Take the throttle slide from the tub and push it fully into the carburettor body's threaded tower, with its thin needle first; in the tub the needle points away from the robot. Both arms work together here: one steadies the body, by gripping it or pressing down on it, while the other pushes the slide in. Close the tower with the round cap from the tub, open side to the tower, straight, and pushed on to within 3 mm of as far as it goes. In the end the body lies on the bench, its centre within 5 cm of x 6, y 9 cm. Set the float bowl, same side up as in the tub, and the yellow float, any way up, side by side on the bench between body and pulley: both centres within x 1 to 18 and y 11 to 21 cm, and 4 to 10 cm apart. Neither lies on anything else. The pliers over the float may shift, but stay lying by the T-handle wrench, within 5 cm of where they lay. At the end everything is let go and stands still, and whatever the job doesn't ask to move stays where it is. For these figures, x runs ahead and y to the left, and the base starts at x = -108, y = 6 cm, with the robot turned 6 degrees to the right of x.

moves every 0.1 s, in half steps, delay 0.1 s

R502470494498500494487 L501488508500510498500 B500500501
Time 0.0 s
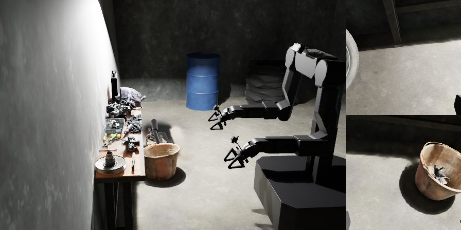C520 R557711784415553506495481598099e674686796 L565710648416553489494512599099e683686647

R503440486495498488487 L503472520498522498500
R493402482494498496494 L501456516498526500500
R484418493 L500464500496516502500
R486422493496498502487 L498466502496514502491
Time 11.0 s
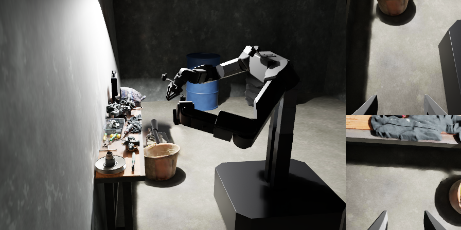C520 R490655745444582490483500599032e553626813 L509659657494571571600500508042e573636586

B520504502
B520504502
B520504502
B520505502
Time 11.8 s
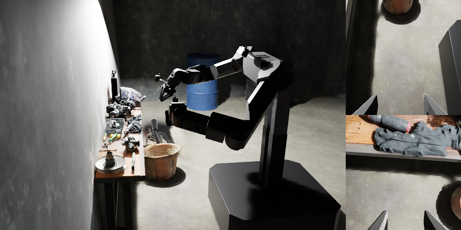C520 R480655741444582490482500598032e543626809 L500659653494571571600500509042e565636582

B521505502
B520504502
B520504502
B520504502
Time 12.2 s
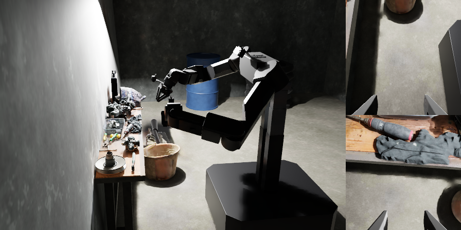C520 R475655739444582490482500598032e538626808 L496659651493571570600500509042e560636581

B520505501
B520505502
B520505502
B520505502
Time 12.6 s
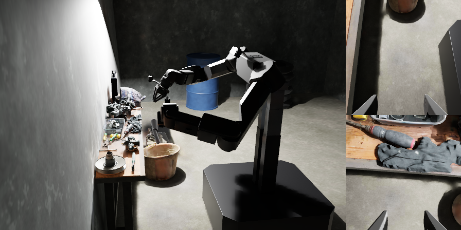C520 R470655737444582489482500598032e533626806 L491659650493571570600500509042e556636579

B520505502
B520504502
B520504502
B520504502
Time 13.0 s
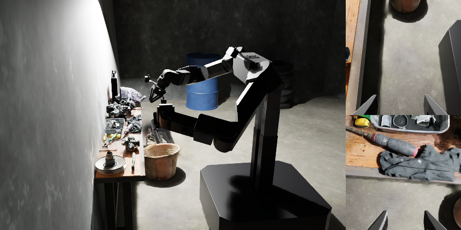C520 R465655735444582489481500598032e527626804 L486659647493571570600500510042e551636577

B520505501
B520505501
B520505502
B520505502
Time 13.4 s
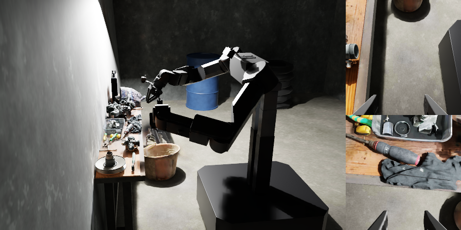C520 R461655733444582489481500598032e523626802 L482659646493571570599500510042e548636575

B520505502
B520505502
B520504502
B520504502
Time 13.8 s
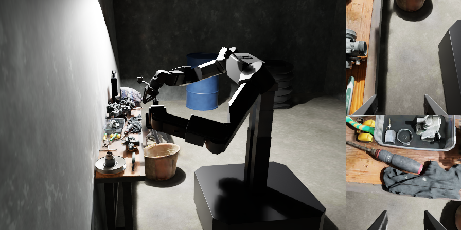C520 R456655731444582489481500598032e518626800 L478659643493571570599500510042e543636573

B520504502
B521505501
B521505501
B521505502
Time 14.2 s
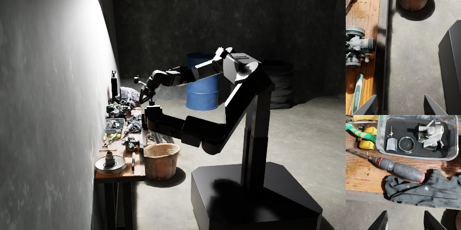C520 R451655729444582489480500598032e513626798 L473659642492571570599500511042e539636572

B520505502
B520505502
B520504502
B520504502
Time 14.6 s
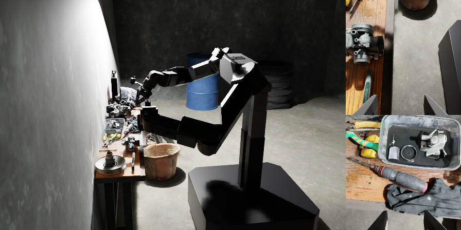C520 R446655727444582489480500598032e508626796 L469659639492571570599500511042e535636570

B520504502
B515504501
B510503501
B506502500
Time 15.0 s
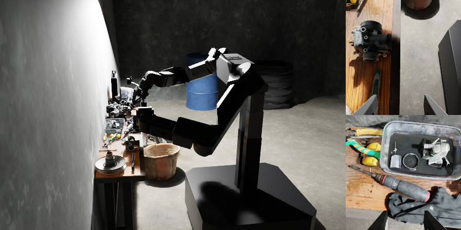C520 R442655725444582488480500598032e504626795 L465659638492571570599500511042e531636568

hold
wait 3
B505500500
B510498500
B514497500
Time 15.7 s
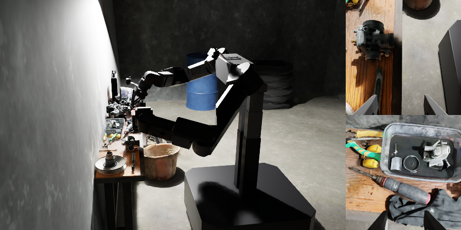C520 R441655725444582488480500598032e502626794 L464659637492571570599500511042e530636568

B517495500
B518494500
B518493500
B518493500
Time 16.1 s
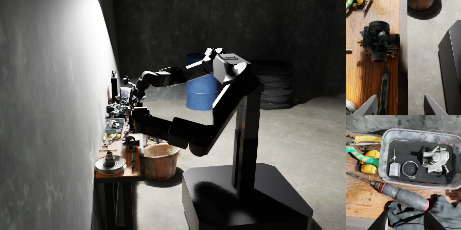C520 R437655725444582488480500598032e499626795 L460659638492571570599500511042e526636568

B518493500
B517493500
B513495500
B509496500
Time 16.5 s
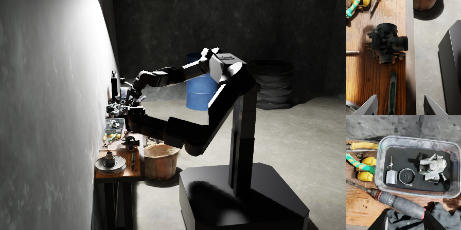C520 R433655726444582488480500598032e494626795 L455659638492571570599500511042e522636569

B505497500
hold
hold
hold
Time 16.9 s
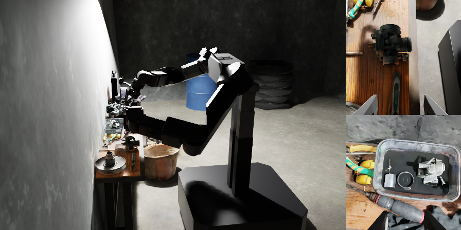C520 R431655726444582488480500598032e492626795 L454659639492571570599500511042e520636570

hold
R493518493497500490500 L493522519500498500500
R486536484497502479500 L484544538498496500500
R474546484496506475500 L486558557
R470546482496504475500 L490564565505500497500
R469546487498508475500e472492470 L488564555
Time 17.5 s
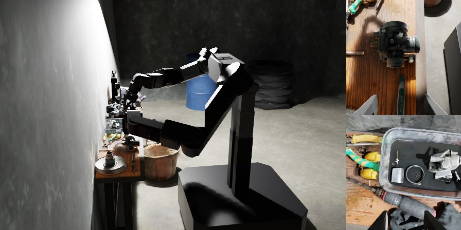C520 R430662722456589486479505598032e490627792 L451667644489573568599502514042e518641574

R469544487496508475500e470486469 L487564545505496497500
R471544492499506478500 L487568534505496497500
R477554493498506473500 L490572525
R483554491500506476500 L492572515
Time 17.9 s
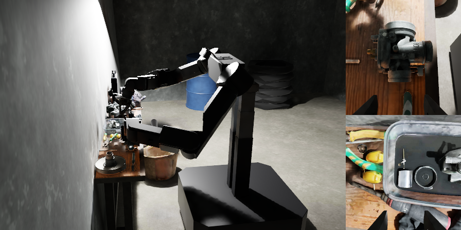C520 R425670719471594483483512598032e485626786 L447679651488572568599503515042e517649582

R484536498500506484500 L494548511503498494500
R490536499501502492500e488490488 L501522510
R490538501e491490491 L503506510
R493536505 L503504510
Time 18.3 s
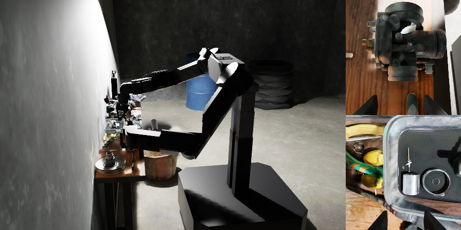C520 R423677717480596482486515598032e482627782 L446687651488572568599500516042e516653586

R493532503501504496500 L503504510e498496498
R500534498 L503504508e499494496
R502532498 L506508503
R506536501
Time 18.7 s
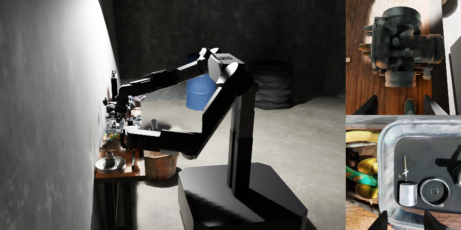C520 R421680717479596483486514598032e482627781 L447687653489571569599500516042e516653586

R506536501
R506536499501500494500e497504492
R506534499e497504493
R506524503
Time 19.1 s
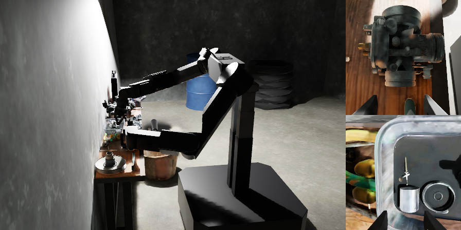C520 R421684717480596482486515598032e481628780 L447687653489571569599500516042e516653586

R502512502
R502510500
R502510500
R502510500
R502510500
R502508500
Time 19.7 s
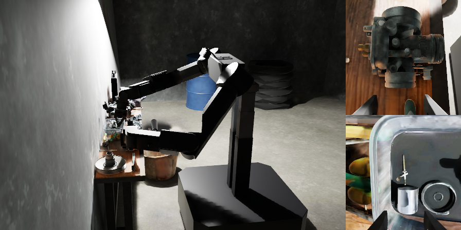C520 R421685717481597483487515598032e481628780 L446687653489571569599500516042e516653586

R502506502
R502506500
R502506500
R504504501
R504504501
R504504501
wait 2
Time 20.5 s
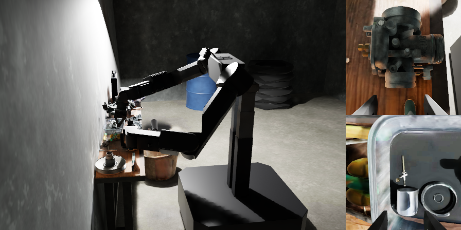C520 R421686717481597483487515598032e481628780 L446687653489571569599500516042e516653586

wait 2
R496502512505498505494 L499504506
R491506521509498509494 L499510510
R492508525511496510490 L498512516
R491506533511496510494 L497516520
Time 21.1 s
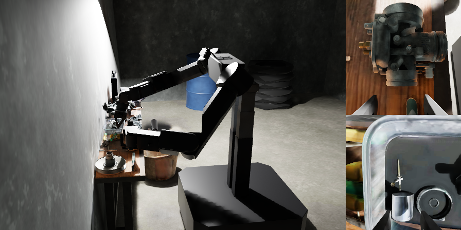C520 R420687718477596487485510598025e481628780 L446688652488572568599501516042e516653586

R491506535511498510490 L499512520
R491504533512498512493 L504506517
R499510518507498507500 L505504509
R503514507 L503504508
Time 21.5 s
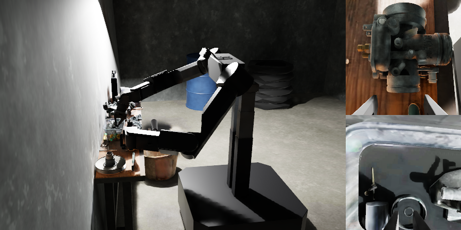C520 R418689724469595494482501598013e482628781 L445690654488572568599501516042e515653588

R503518505 L503504508
R501518504 L503504508
R501520506 L503504508
R499520506 L503502507e501496496
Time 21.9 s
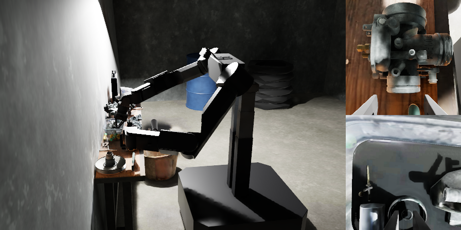C520 R418692724469595494481500598013e483629782 L445690654488572568599501516042e515653588

R497512508 L503502505e499494494
R494506511 L503504496
R492500515 L499498494
R493500521 L499498494
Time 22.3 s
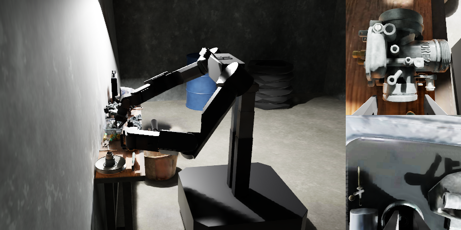C520 R418694725469595494481500598013e483630782 L446690656489571570599500516042e515653588

R493498521 L498498498
R490496527
R493498523 L499498496
R493496517 L499496496
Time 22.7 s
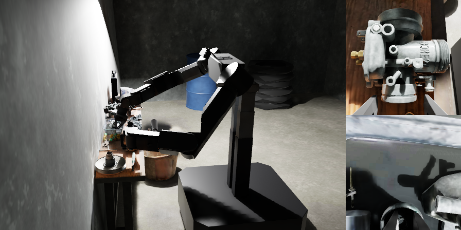C520 R417695727469595494480500598013e483630782 L446690656489571570599500515042e515653588

R497476510 L497496493
R497458504 L499496494
R500456488494504497507 L499498496
R498458469488502496506
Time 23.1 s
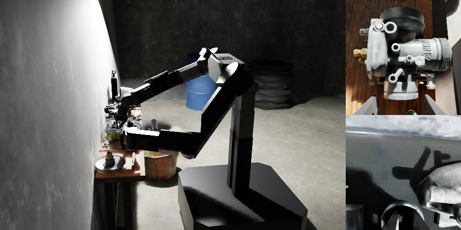C520 R419694728472596495482500598014e484629783 L446690655489571569599500516042e515653588

R498470461487504494511
R498476461487504494508e494510485
R495480463488502496505e496512485
R492484483492502499500
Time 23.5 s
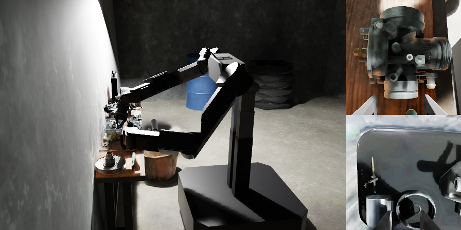C520 R420690722477597489484507598025e483630781 L446690655489571569599500516042e515653588

R501500492494502497507
R501500490495504495507
R502498484493504495500
R501496480493504495500
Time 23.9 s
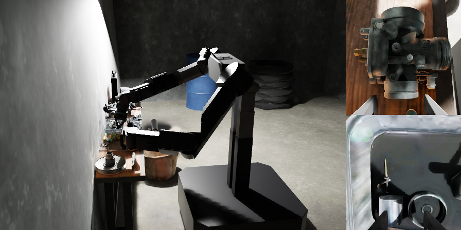C520 R421691720478597487485510598032e482631780 L446690655489571569599500516042e515653588

R502496484493504495500
R499498490494502497500
R499496496
R498496498
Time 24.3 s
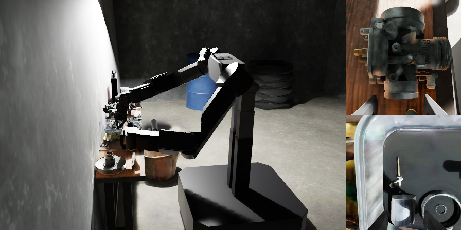C520 R421691717480597484486513598032e482632779 L446690655489571569599500516042e515653588

R496494497
R496494497
R496494497
R498496498
hold
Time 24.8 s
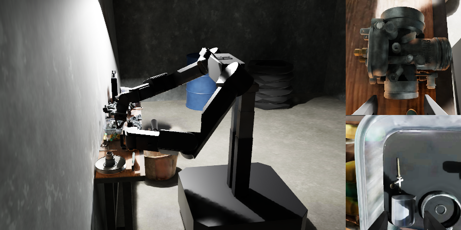C520 R421690717480597484486514598032e482632779 L446690655489571569599500516042e515653588

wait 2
R499508496 L499504506
R499514494 L499508508
R501518494500502498500 L501510510
R501512496 L501508508
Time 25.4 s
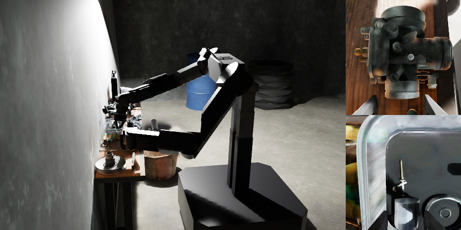C520 R421692716481597483487514598032e482632778 L445690655488571569599501516042e515653588

R500514500 L501510510
R502520500 L500512514
R504526503 L501512518
R508526503 L503508521
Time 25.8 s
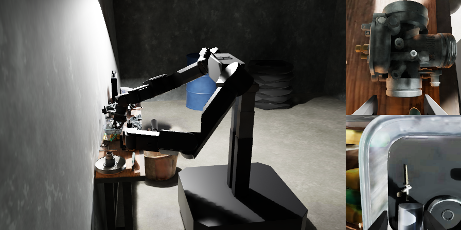C520 R420692715479596483487515598032e482633777 L445691655488572568599501516042e515653588

R512526504 L504506517
R514526504 L502506512
R514526504 L502506512
R513526506 L502506512
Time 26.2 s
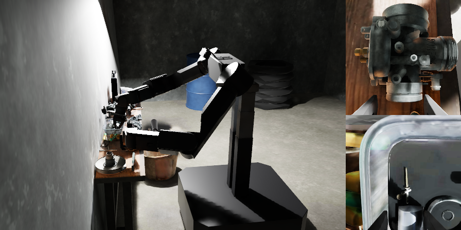C520 R419692715479596482487515598032e482633777 L445691656488572569599501516042e514653588

R514526504 L502506512
R514526504 L503506510
R514526504 L503504505
R514526504 L504504503
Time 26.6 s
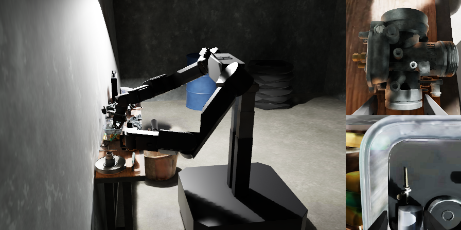C520 R419692715479596482487515598032e482633777 L445692657489571569599500516042e514654589

R514526504 L504502503
R513526506
R514526504
R514526504
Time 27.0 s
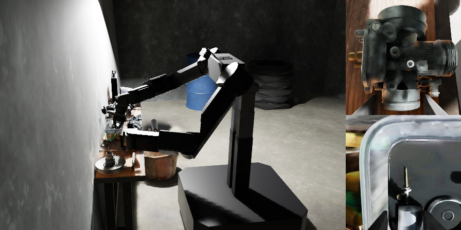C520 R419692715479596482487515598032e482633777 L445692657489572569599500516042e514654589

R514526504
R508514503501500496500 L500498500502500500460
R504502501500500500500 L500498502502500500460
R503490507 L500500500500500500469
R503476508 L500500500500500500469
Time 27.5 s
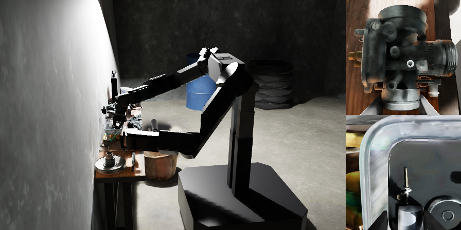C520 R419692715479596482488516598032e482633777 L445692657489571569599500516032e514654589

R496476528511498506480 L500498500500500500469
R485478546520498513480
R483486550522498513484
R486496540519498511500
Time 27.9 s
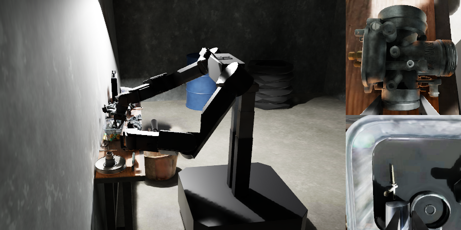C520 R419691720476597489487508599008e482632779 L445692657489571569599500516032e514654589

R491504523511498508500
R492508511505500505505
R495514509504500503505
R497518510504500501505
